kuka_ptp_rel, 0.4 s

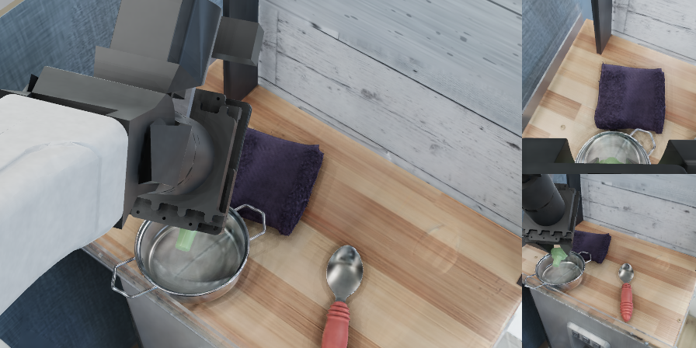R joints 21 66 38 -27 -1 -2, 242 94 59, 52 21 -83, 39 -92 1, 29. Camera 9 -160 588, 46 36 -81, 62 -79 0

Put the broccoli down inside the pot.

PTP_REL {A1 0.21, A2 1.64, A3 -1.64, A4 3.39, A5 0.11, A6 0.26}
GRIP(26.7)
